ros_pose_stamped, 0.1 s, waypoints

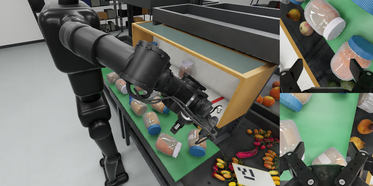R 342 -392 222, 22 37 -90, 90 28 33, 86. L 326 363 226, 50 -40 -77, -58 50 -64, 86. Camera -9 -719 769, 31 71 -63, 91 -41 -1
right_pose: {position: {x: 0.3421, y: -0.3919, z: 0.2217}, orientation: {x: -0.560, y: -0.799, z: -0.220, w: 0.017}}
right_gripper: {position: 0.0864}
left_pose: {position: {x: 0.3260, y: 0.3626, z: 0.2263}, orientation: {x: -0.396, y: 0.854, z: -0.303, w: 0.151}}
left_gripper: {position: 0.0864}

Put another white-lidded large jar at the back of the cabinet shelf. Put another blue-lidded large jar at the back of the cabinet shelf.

right_pose: {position: {x: 0.3272, y: -0.4153, z: 0.2139}, orientation: {x: -0.536, y: -0.824, z: -0.181, w: 0.013}}
right_gripper: {position: 0.0870}
left_pose: {position: {x: 0.3129, y: 0.3678, z: 0.2175}, orientation: {x: -0.346, y: 0.889, z: -0.257, w: 0.153}}
left_gripper: {position: 0.0874}
